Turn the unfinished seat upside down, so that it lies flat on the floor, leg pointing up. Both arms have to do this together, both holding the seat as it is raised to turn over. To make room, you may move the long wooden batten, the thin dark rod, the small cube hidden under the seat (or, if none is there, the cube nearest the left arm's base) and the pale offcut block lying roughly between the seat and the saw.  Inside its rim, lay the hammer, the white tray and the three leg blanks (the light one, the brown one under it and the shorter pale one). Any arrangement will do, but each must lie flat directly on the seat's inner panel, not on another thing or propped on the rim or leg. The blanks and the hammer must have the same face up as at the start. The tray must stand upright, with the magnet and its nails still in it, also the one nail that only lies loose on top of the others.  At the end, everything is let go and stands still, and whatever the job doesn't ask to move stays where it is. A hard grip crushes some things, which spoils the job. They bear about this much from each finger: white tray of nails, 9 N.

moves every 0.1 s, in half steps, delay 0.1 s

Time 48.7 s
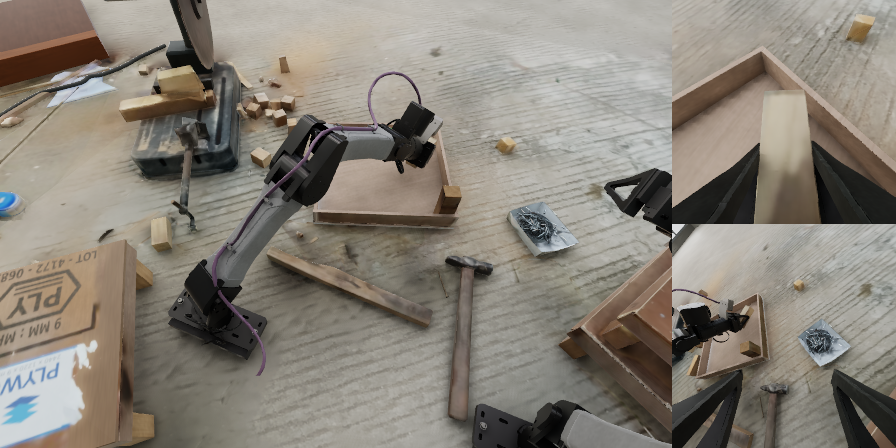C556 R622601331496559580590538477079 L565659422551563559575500434037

R502504500 L499506498
L499504498
L498506500
L498504500
L499504498
L499504498
L498504500
L499512504
L499520510
L499530510
L501528511
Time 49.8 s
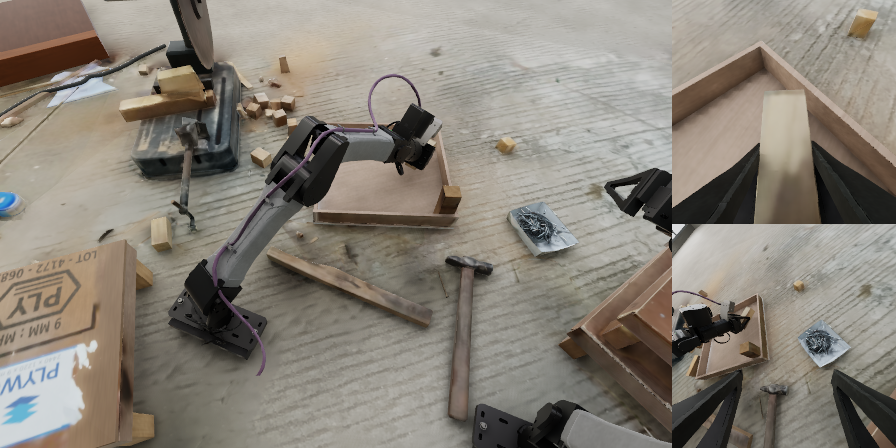C556 R622601331496559580590538477079 L565663422551564558575500434037

L504510509
L506500510
L506494510503500495490
L504500509
L502506509
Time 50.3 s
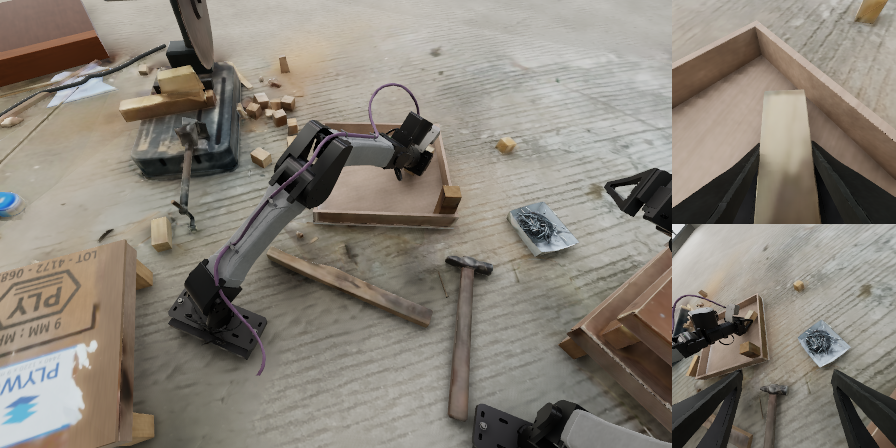C556 R622601331496559580590538477079 L565667422551564558575500434037

L500510506
L500512506
L500510506
L499510506
L497510503
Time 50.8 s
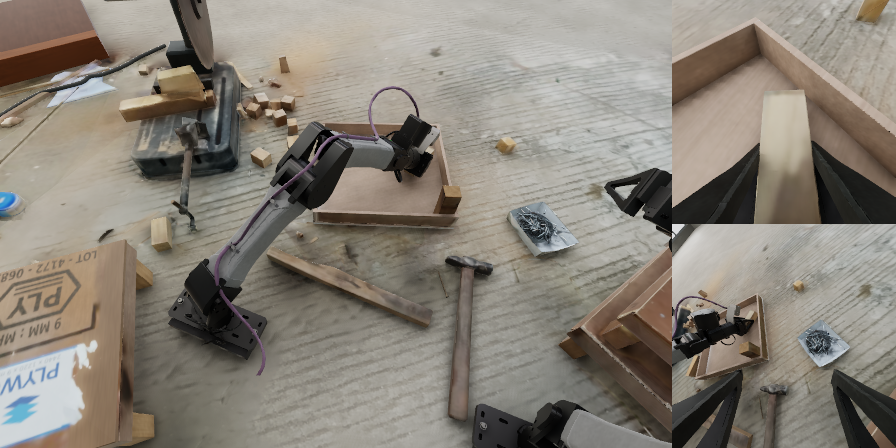C556 R622602331496559580590538477079 L566669423551563558575500434037

L497510503
L498510501
L497510503
L497510503
L498510501
L498510500
L500510500
L498510500
L498510500
L498510500
L498510500
L498508500
L498508500
L498508500
L498508500
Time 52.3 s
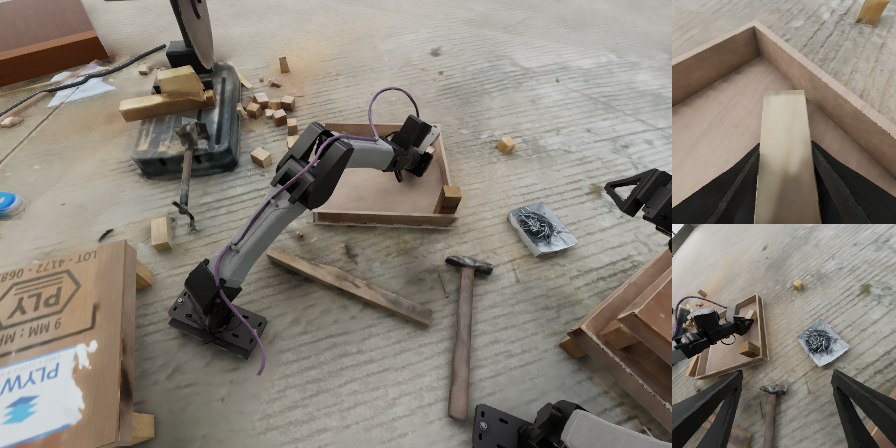C556 R622602331496560580590538477079 L566669423551563559575500434037

L496506499
L497506497
L497506497
L495506497
L497506497
L497506497
L495506497497500503520
L497504497497500503520
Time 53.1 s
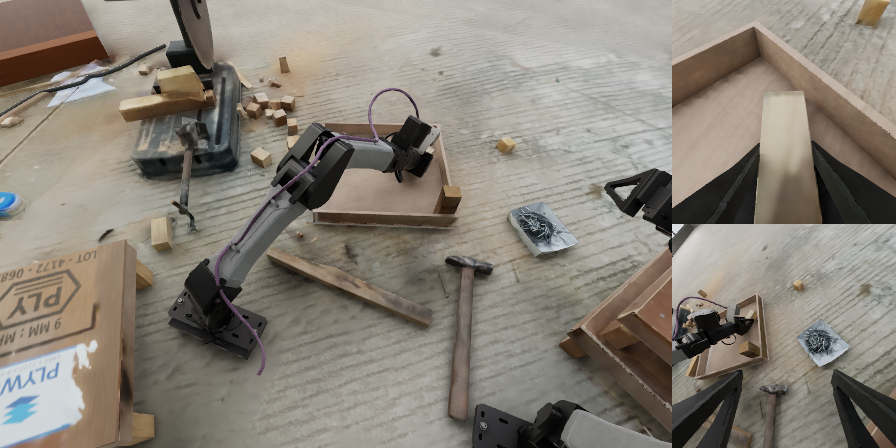C556 R622602331496560580590538477079 L566669423552562559575500434038

L497504497497500503518
L498490500
L497470497
L495452497
L492428492
L488400489
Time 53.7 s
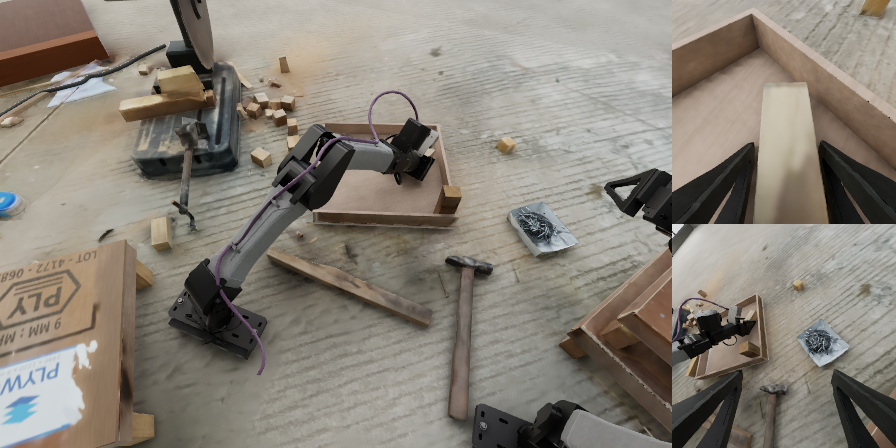C556 R622602331496560580590538477079 L566671423551564558575500434056

L475384483500502502500
L465366483502502500500
L449372481502504499500
L437386480504504499500
L428410476504504501500
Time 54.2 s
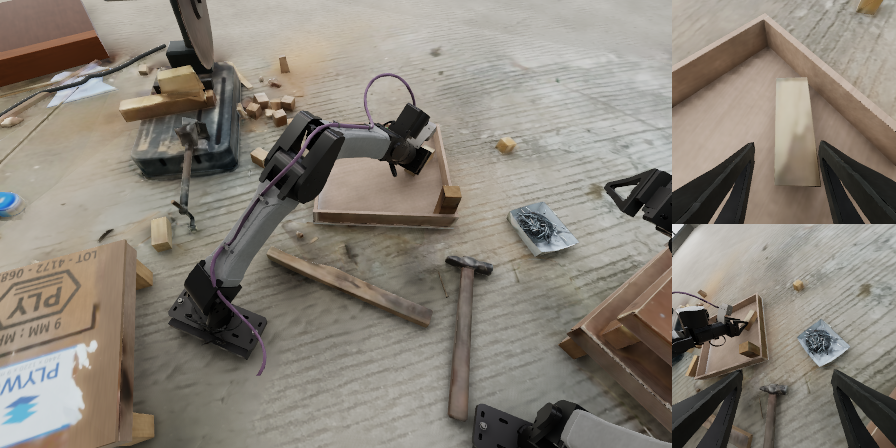C556 R622602331496560580590538477079 L558662419547570554575500434056

L426426473503504503500
L431432472504504501500
L433430473506504500500
L432428475507504498500
L431426478509502496500
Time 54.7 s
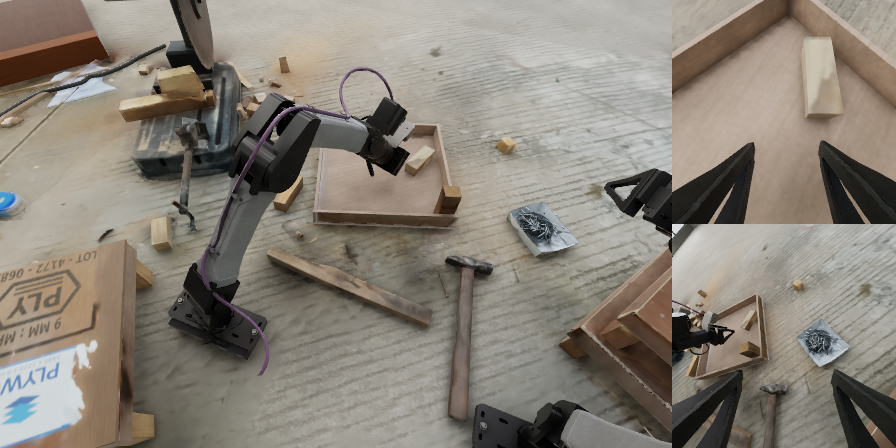C556 R622602331496560580590538477079 L541659412541576550576501435056

L433426481510502494500
L435430481510502494500
L437434482512500495500
L437436482512500495500
L435440479512500495500
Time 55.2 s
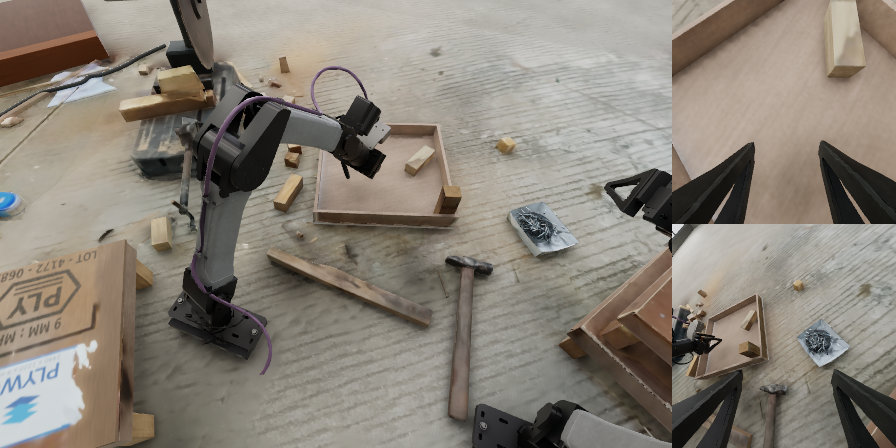C556 R622602331496560580590538477079 L524657407537580547578501437056

L435442481512500493500
L432444483512498493500
L434446483512498495500
L434448483512496495500
L435450481512496495500
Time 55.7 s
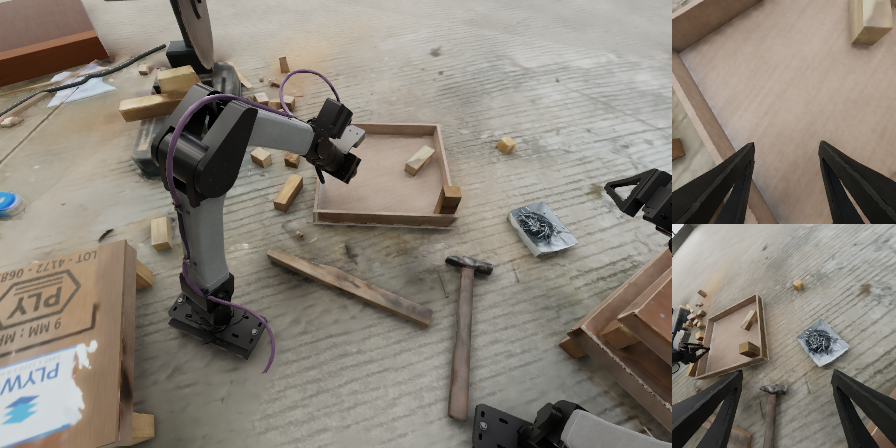C556 R622602331496560580590538477079 L508656401533582547581501441056

L431456480509496496500
L431460480509496496500
L429464478509494496500
L428470474507494498500
L428472476506492500500
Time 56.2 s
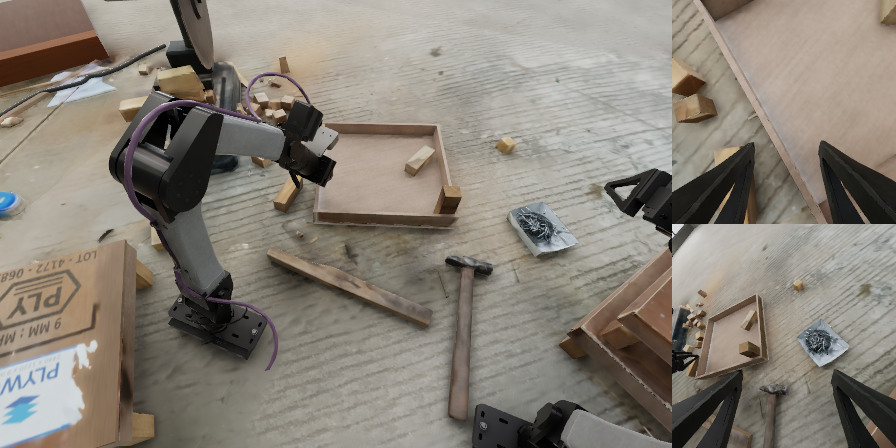C556 R622602331496560580590538477079 L492655396529583548585501448056

L429474478506492500500
L454476484507496498500
L459480483507498498500
L465482485507498498500
L460482486506496500500
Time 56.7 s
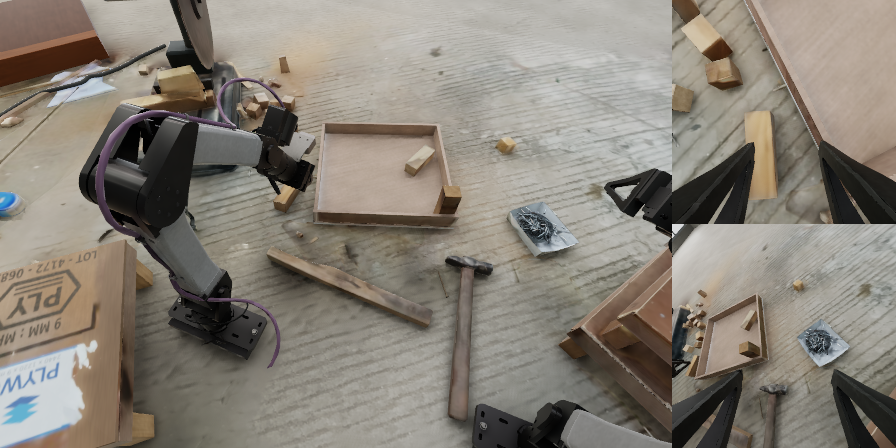C556 R622602331496560580590538477079 L479655392524584548589500455056

L471476491509498498500
L481480495509500498500
L484486496509502498500
L486488497509502498500
L488486499509502498500
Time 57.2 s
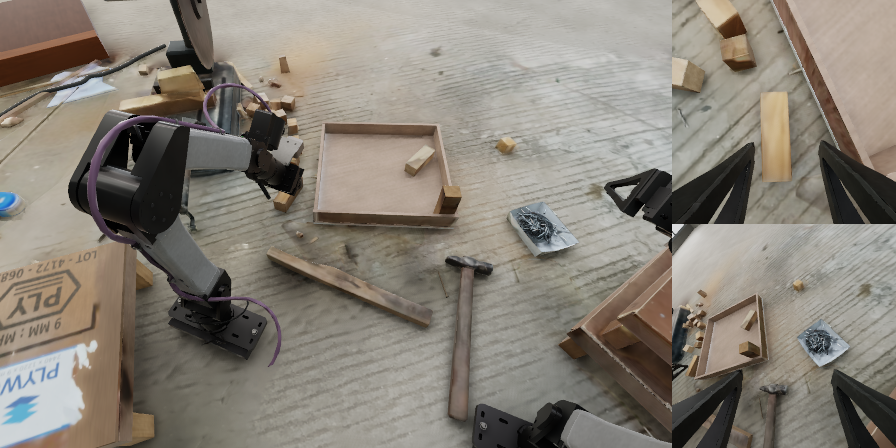C556 R622602331496560580590538477079 L473657390522585547591499459056

L491484502511502499500
L492482506513502499500
L492484506513502499500
L494482507513502497500
L496478507513504497500
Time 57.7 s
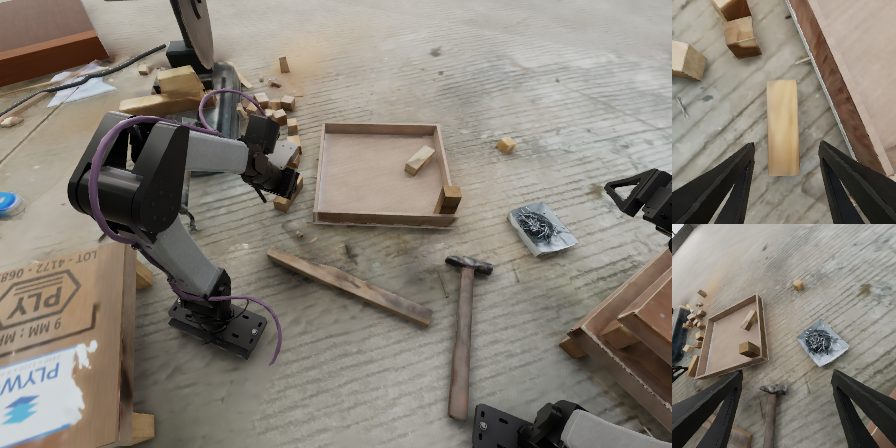C556 R622602331496560580590538477079 L470660389520586546592499461056

L502476509513504497500
L504474509513506497500
L506474508513506497500
L506474508513504497500
L504476507511504499500
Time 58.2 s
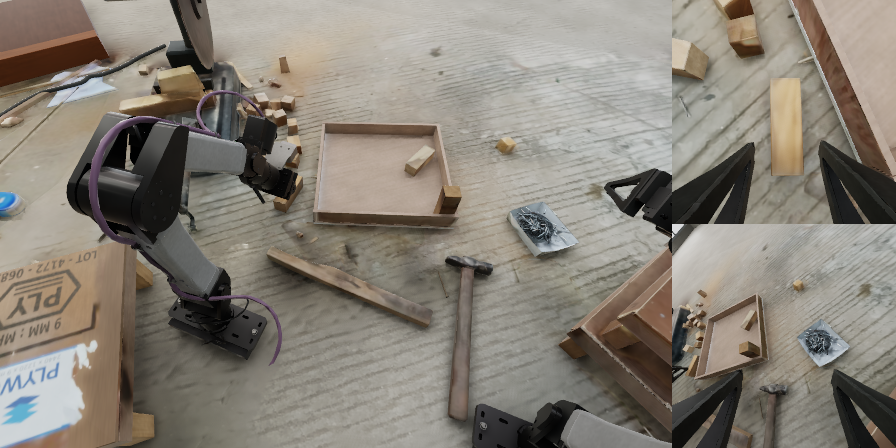C556 R622602331496560580590538477079 L469659389521586547592499461056

L504480507509502498500
L503490503
hold
hold
hold
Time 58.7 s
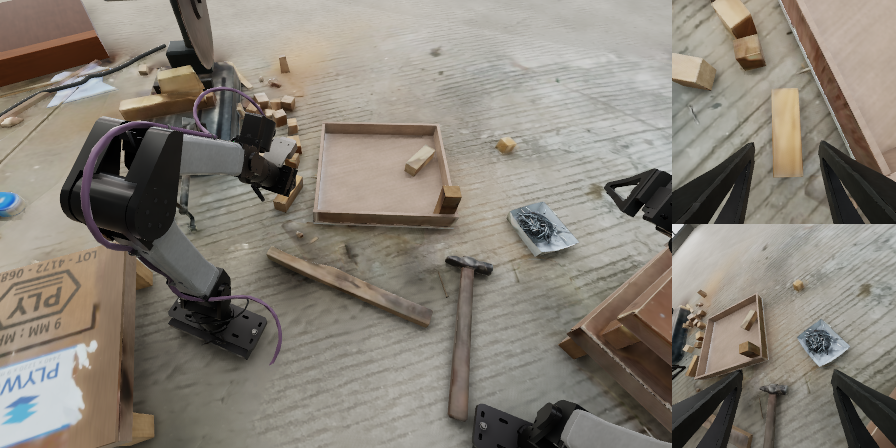C556 R622602331496560580590538477079 L469657390522583551592500460056

hold
L501516502
L502532507
L505548512500498502500
L507560514
L503546513
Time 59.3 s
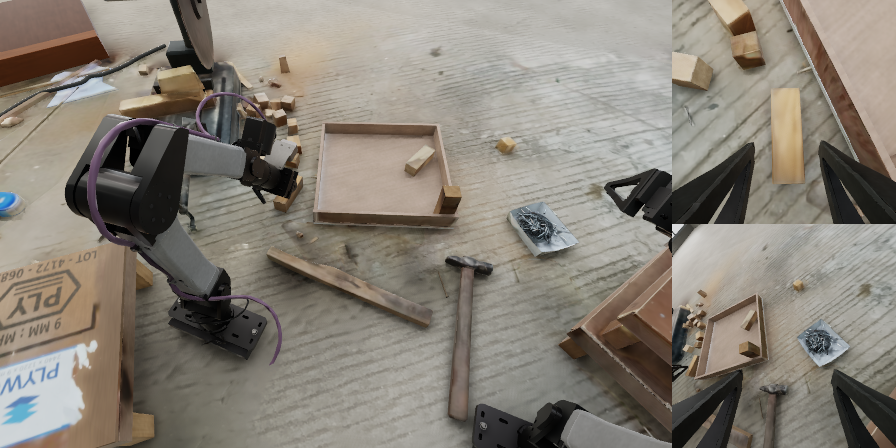C556 R622602331496560580590538477079 L470660391522583551592500460056

L502538515
L504530517
L503536513
L502536507
L500532506
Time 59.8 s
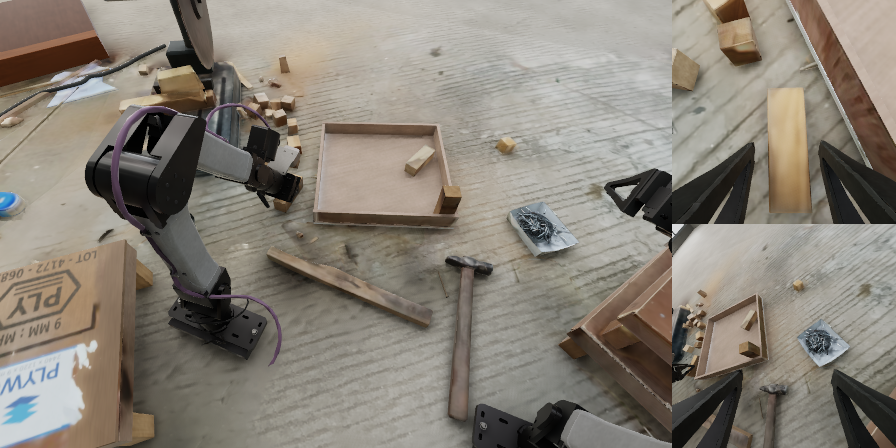C556 R622602331496560580590538477079 L470666393522583552591500460056

L502530507
L500530506
L501532504
L500530502496496501500
L500526502496496501500
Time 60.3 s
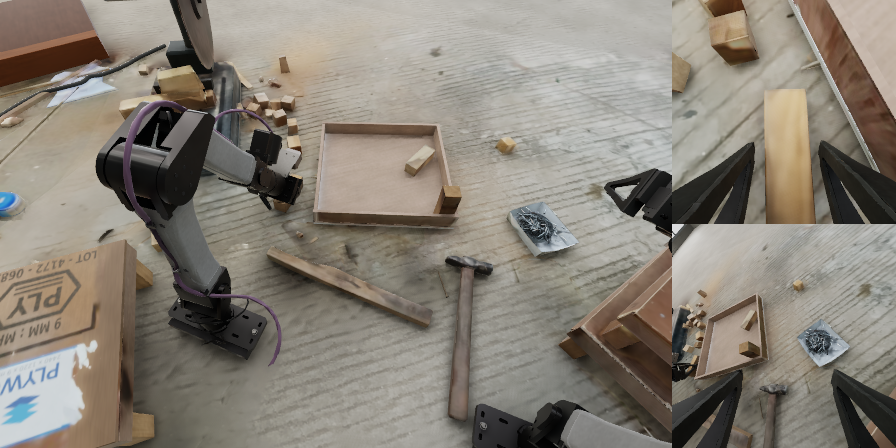C556 R622602331496560580590538477079 L471669394523582552591501459056

L498522500496496501500
L498518500496496501500
L497518497495496503500
L497520497495496503500
L497520497495496503500
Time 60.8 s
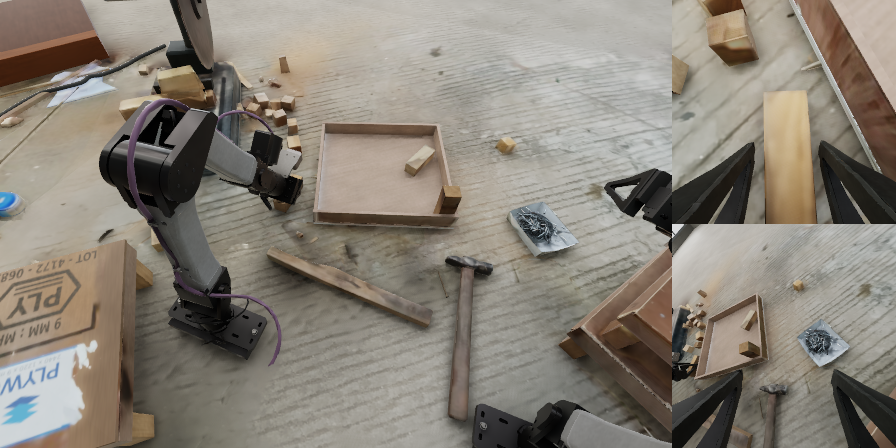C556 R622602331496560580590538477079 L471670395523582552591501459056

L497516497496496501500
L499508498
hold
hold
hold
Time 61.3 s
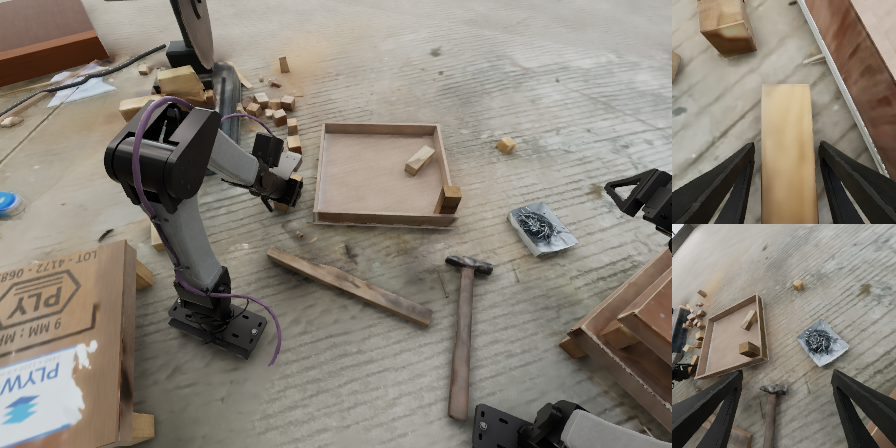C556 R622602331496560580590538477079 L471672394522583551592500461056

hold
L500500498500500500460
L500500498500500502460
L500500500500500502463
L498498500500500500465
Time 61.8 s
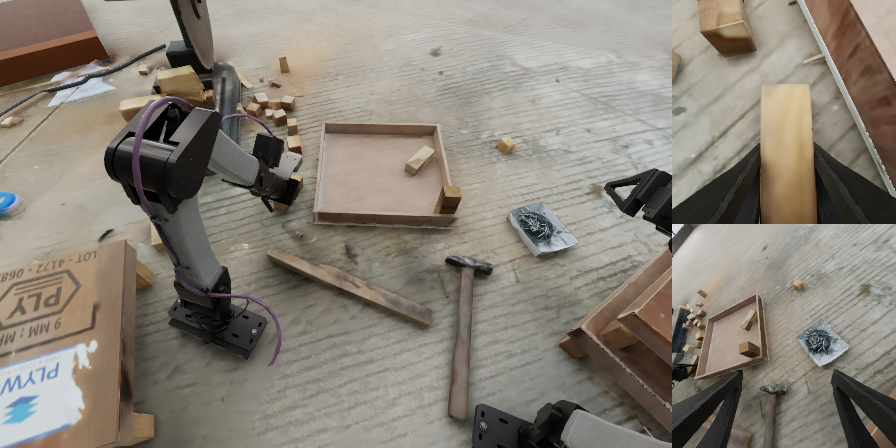C556 R622602331496560580590538477079 L471672394522583551592500461036

L498498500500500500465
L498498500500500500465
L500474500
L500448502
L507426514
L516406533502502499490
L530406553504506499490
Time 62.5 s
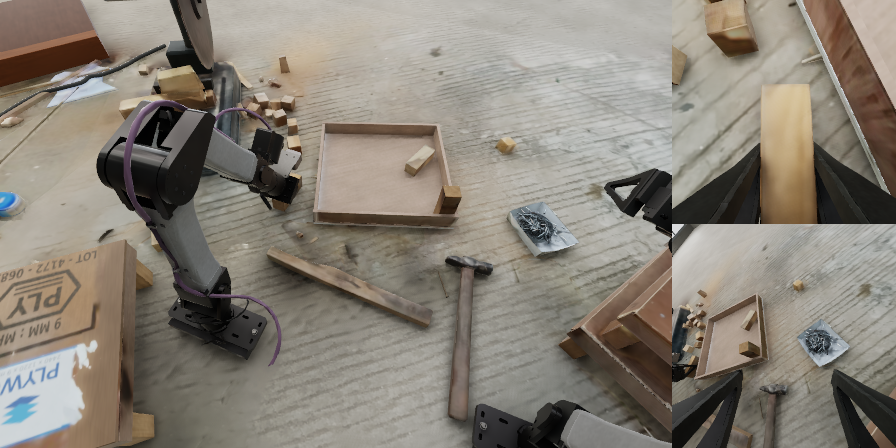C556 R622602331496560580590538477079 L471668394521584550592500461036

L538416555502510499490
L546434553500514500490
L551454552498516501490
L555474551495518503490
L559480550496520501490
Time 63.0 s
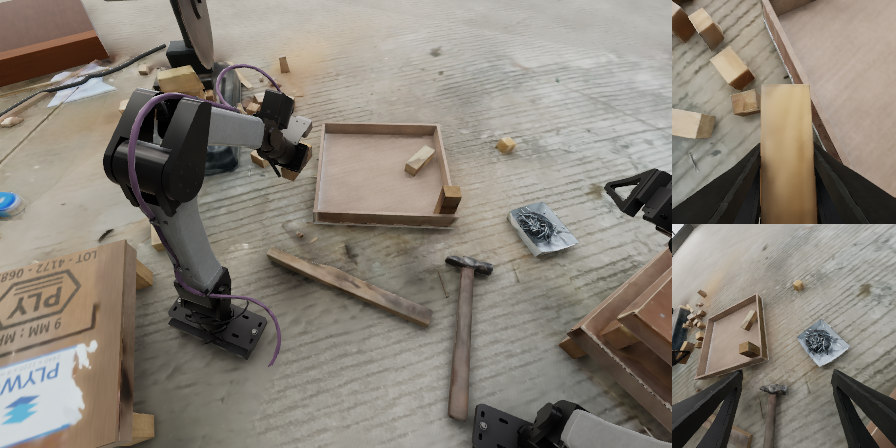C556 R622602331496560580590538477079 L479654407524582552590501457036

L563480551498522500490
L569480555499522498490
L573484554500522498490
L575488554500522498490
L574494550499522498490
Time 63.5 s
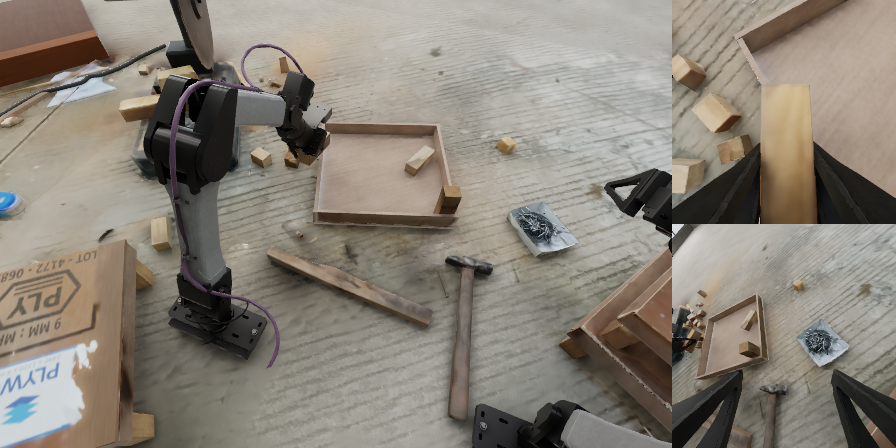C556 R622602331496560580590538477079 L491652419528583548586502448036

L574496550499522498490
L574500550499522498490
L575504548499522498490
L576512544499520498490
L574518541498520500490
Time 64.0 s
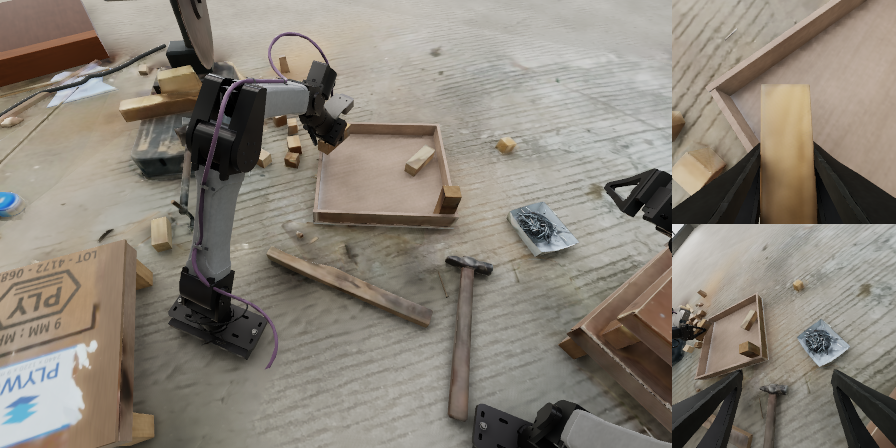C556 R622602331496560580590538477079 L505654431532583545580502440036

L564530533498518500490
L552534523498518500490
L536530513497514497490
L523528508499510498490
L515520506501508496490
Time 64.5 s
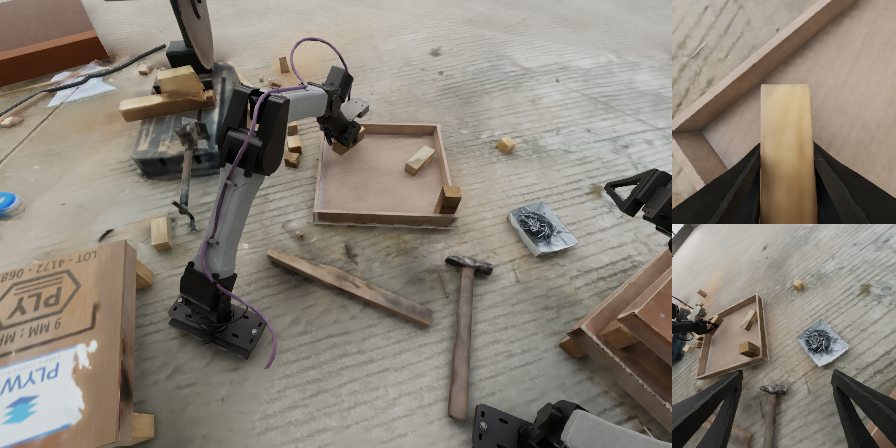C556 R622602331496560580590538477079 L514662437534584541575501434037

L513516505503508495490
L515516506503508495490
L514518503503506495490
L510522502501506496490
L510522501501506496490
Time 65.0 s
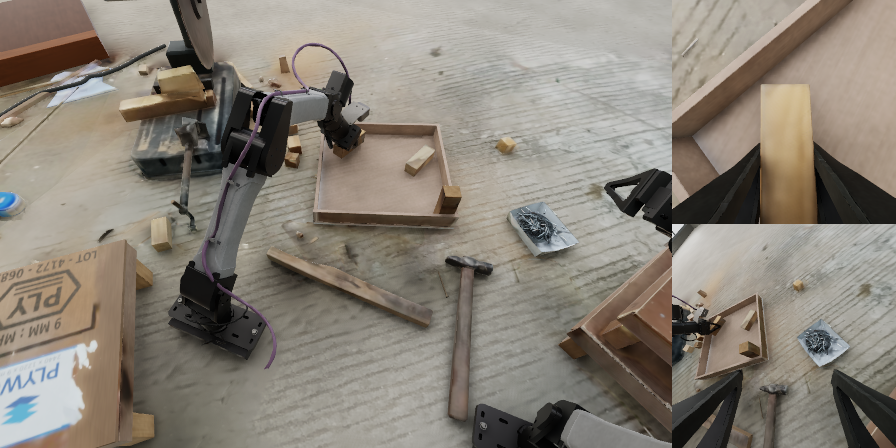C556 R622602331496560580590538477079 L515665437535584541575501434037

L512522503501506496490
L510522501501506496490
L510520501501506496490
L510514501501506496490
L510510501501506496490
